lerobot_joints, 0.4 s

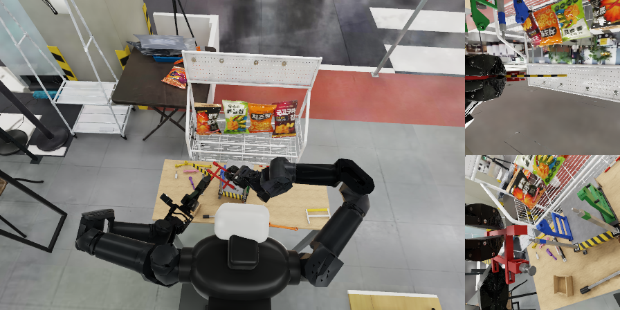R joints -111 -40 97 -127 58 -36 44, 426 47 355, 53 48 -70, -78 60 -17, 9. L joints 99 105 46 -145 156 -41 -51, 403 132 335, 82 -55 17, -14 9 99, 3. Camera -125 42 1408, 52 -1 -85, 2 -100 3
{"right_j1.pos": -110.9, "right_j2.pos": -40.1, "right_j3.pos": 96.6, "right_j4.pos": -126.9, "right_j5.pos": 57.9, "right_j6.pos": -36.3, "right_j7.pos": 44.2, "right_grip.pos": 10, "left_j1.pos": 99.3, "left_j2.pos": 105.0, "left_j3.pos": 46.0, "left_j4.pos": -144.5, "left_j5.pos": 156.4, "left_j6.pos": -41.2, "left_j7.pos": -50.7, "left_grip.pos": 4}

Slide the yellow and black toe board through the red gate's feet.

{"right_j1.pos": -110.8, "right_j2.pos": -40.1, "right_j3.pos": 96.6, "right_j4.pos": -126.8, "right_j5.pos": 58.2, "right_j6.pos": -36.1, "right_j7.pos": 44.0, "right_grip.pos": 0, "left_j1.pos": 98.2, "left_j2.pos": 104.2, "left_j3.pos": 46.1, "left_j4.pos": -142.5, "left_j5.pos": 156.3, "left_j6.pos": -36.8, "left_j7.pos": -51.1, "left_grip.pos": 0}
